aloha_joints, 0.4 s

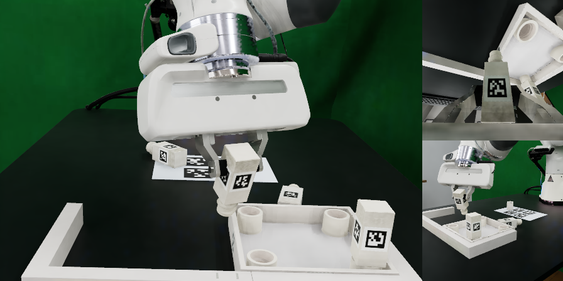R joints -26 28 26 -130 29 181 -12, 593 -28 116, 40 15 -91, -35 94 0, 30. Camera 1087 -109 289, -95 10 -28, 9 99 5
[-0.449, 0.493, 0.447, -2.274, 0.510, 3.163, -0.201, 0.37]

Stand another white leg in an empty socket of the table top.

[-0.726, 0.661, 0.739, -2.218, 0.464, 3.269, -0.377, 0.00]
